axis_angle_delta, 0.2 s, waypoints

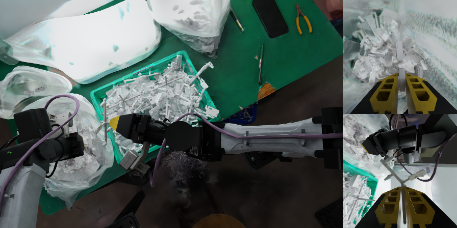R 274 88 223, 66 74 -9, 4 8 100, 4. L 310 251 69, 13 -5 -99, -28 -96 1, 11. Camera 152 0 749, 15 -8 -99, -48 -88 0

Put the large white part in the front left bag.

right position: 0.0 0.0 0.0; rotation: -0.68 0.57 -0.45 0.1; gripper: 0.0
left position: -0.4 0.3 -0.4; rotation: 0.33 0.89 0.31 1.6; gripper: 0.0
